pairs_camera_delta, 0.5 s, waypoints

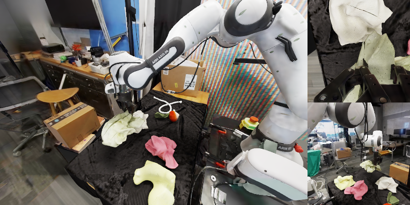R -152 71 675, 1 83 56, 86 28 -43, 36. Camera 616, 2 -82 -57

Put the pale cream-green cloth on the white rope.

position x=+151 y=-80 z=+110 rotation rx=+0.1 ry=+22.3 rz=+16.9 grip=-36
